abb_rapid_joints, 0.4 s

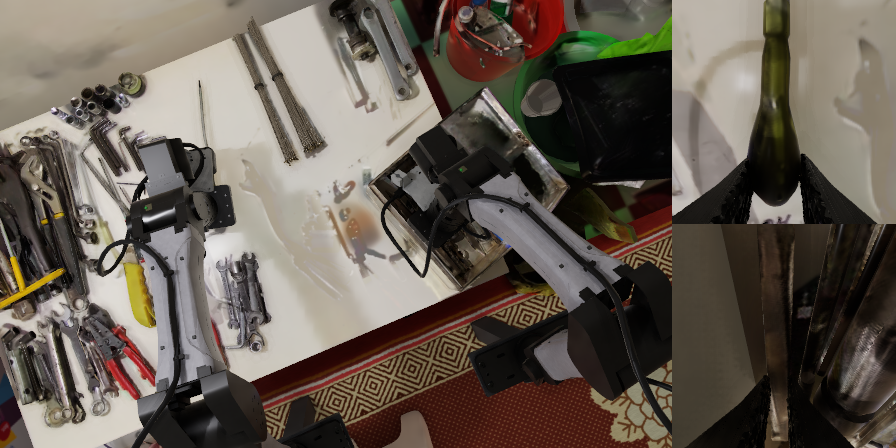R joints 9 105 67 -61 -15 -9, 268 -143 26, -20 22 -95, 25 -93 -27, 14. L joints -5 127 103 -57 2 9, 459 181 37, 14 -5 -99, -26 -97 1, 32. Camera 295 22 874, 6 -3 -100, -40 -92 0
T_ROB_R: MoveAbsJ [9.1,105.5,67.0,-61.2,-14.8,-8.7], vmax, fine, tool0;
T_ROB_R: g_MoveTo 14.4;
T_ROB_L: MoveAbsJ [-5.5,127.1,102.7,-57.2,2.1,8.9], vmax, fine, tool0;
T_ROB_L: g_MoveTo 32.5;

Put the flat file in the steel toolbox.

T_ROB_R: MoveAbsJ [9.0,105.3,66.6,-59.7,-15.9,-8.3], vmax, fine, tool0;
T_ROB_R: g_MoveTo 0.0;
T_ROB_L: g_MoveTo 0.0;
